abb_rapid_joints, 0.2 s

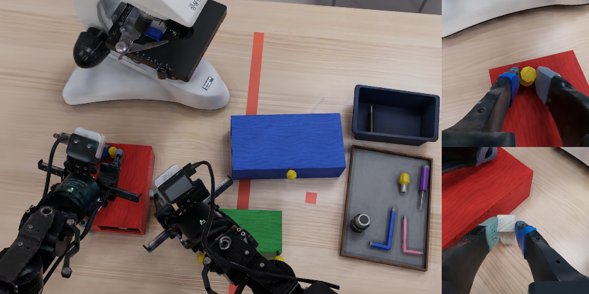R joints 12 1 -57 61 13 -8 -10, 269 126 58, 58 60 -55, 72 -70 0, 17. L joints 5 -39 23 78 -37 -2 4, 319 216 67, 80 -20 -57, -24 -97 1, 15. Camera 37 13 890, 35 3 -94, 9 -100 0
T_ROB_R: MoveAbsJ [12.5,0.7,-57.2,60.8,12.9,-7.8,-9.9], vmax, fine, tool0;
T_ROB_R: g_MoveTo 16.9;
T_ROB_L: MoveAbsJ [5.3,-39.4,22.9,78.0,-37.2,-2.3,4.0], vmax, fine, tool0;
T_ROB_L: g_MoveTo 14.8;

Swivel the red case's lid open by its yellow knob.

T_ROB_R: MoveAbsJ [12.5,0.7,-57.2,60.6,13.0,-7.6,-9.7], vmax, fine, tool0;
T_ROB_R: g_MoveTo 3.6;
T_ROB_L: MoveAbsJ [5.2,-39.6,22.8,77.7,-37.4,-2.6,4.0], vmax, fine, tool0;
T_ROB_L: g_MoveTo 3.1;
